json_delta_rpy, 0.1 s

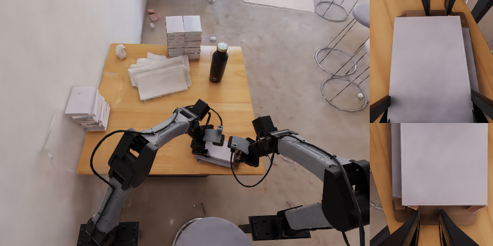R 263 -198 27, 8 40 -91, 95 -30 -5, 26. L 316 -83 28, -20 -55 -81, -95 31 2, 85. Camera -5 48 818, 49 -3 -87, -4 -100 1

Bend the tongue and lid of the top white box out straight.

{"right": {"position": {"x": 2.2, "y": 0.5, "z": -1.7}, "rotation": {"roll": 0.0, "pitch": -0.3, "yaw": 0.1}, "grip": 0.25}, "left": {"grip": 0.85}}
